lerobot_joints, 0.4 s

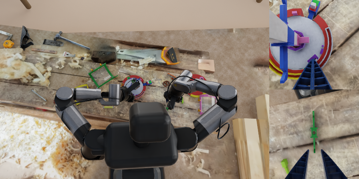R joints -91 -79 103 -114 74 -63 -21, 266 -237 60, -24 9 -97, 36 93 0, 28. L joints -77 58 -83 -127 -125 -54 -135, 332 30 68, 28 -37 -89, -79 -62 0, 0. Camera -14 33 1271, 30 -2 -95, -5 -100 1
{"right_j1.pos": -91.4, "right_j2.pos": -78.7, "right_j3.pos": 102.9, "right_j4.pos": -113.5, "right_j5.pos": 74.3, "right_j6.pos": -62.9, "right_j7.pos": -21.2, "right_grip.pos": 27, "left_j1.pos": -77.2, "left_j2.pos": 58.1, "left_j3.pos": -82.5, "left_j4.pos": -126.8, "left_j5.pos": -125.4, "left_j6.pos": -54.1, "left_j7.pos": -135.4, "left_grip.pos": 0}

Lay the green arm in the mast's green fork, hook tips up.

{"right_j1.pos": -91.4, "right_j2.pos": -78.7, "right_j3.pos": 102.9, "right_j4.pos": -113.5, "right_j5.pos": 74.3, "right_j6.pos": -62.9, "right_j7.pos": -21.2, "right_grip.pos": 27, "left_j1.pos": -72.7, "left_j2.pos": 57.7, "left_j3.pos": -84.2, "left_j4.pos": -130.3, "left_j5.pos": -139.5, "left_j6.pos": -55.1, "left_j7.pos": -140.0, "left_grip.pos": 0}
